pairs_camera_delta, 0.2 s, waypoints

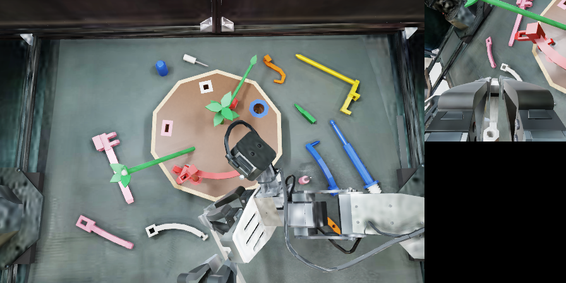R -8 114 509, -77 13 62, 51 -46 73, 9. L 19 189 516, 50 -42 76, 77 -19 -61, 24. Camera 718, -1 -22 -98

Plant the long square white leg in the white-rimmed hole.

R: rotation rx=-0.3 ry=+0.3 rz=+0.0 grip=-9 | L: position x=-18 y=+18 z=-28 rotation rx=+0.0 ry=+0.6 rz=+0.2 grip=+1
